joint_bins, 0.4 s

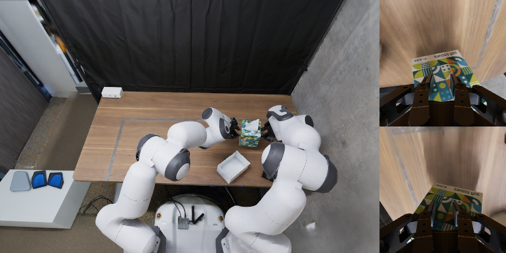R joints -33 17 10 -123 45 142 -12, 579 -426 147, 36 36 -86, -93 12 -35, 28. L joints -29 39 -14 -96 -50 161 -115, 585 -277 142, 17 -63 -76, 94 -12 31, 28. Camera -128 -2 1236, 56 1 -83, 2 -100 0

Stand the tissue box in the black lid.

118 112 121 106 141 134 123 85 120 134 125 138 135 117 134 83
